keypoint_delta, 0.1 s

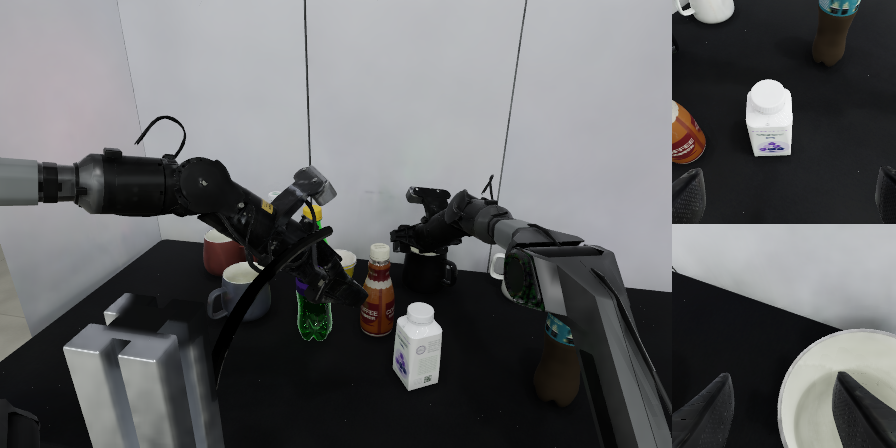R 152 418 831, -31 63 71, 95 17 26, 51. L 9 295 500, 73 64 23, 31 -2 -95, 89. Camera 512, 0 41 91, 100 0 0

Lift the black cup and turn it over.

R497508508505502501497498498 L500500500501500496499500504
